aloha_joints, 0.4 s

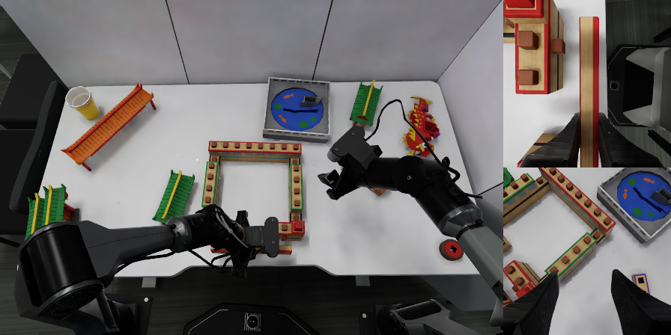R joints 16 76 -50 26 40 -47, 298 -164 207, 41 42 -81, 71 -70 -1, 51. L joints -59 99 -49 -12 30 43, 153 11 65, 0 -27 -96, -100 1 -1, 15. Camera 2 -5 852, 42 2 -91, 1 -100 -2
[-1.025, 1.735, -0.852, -0.214, 0.520, 0.753, 0.15, 0.285, 1.327, -0.875, 0.457, 0.701, -0.818, 0.51]

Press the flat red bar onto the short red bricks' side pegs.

[-0.984, 1.784, -0.861, -0.251, 0.502, 0.844, 0.00, 0.281, 1.328, -0.870, 0.455, 0.698, -0.821, 0.52]
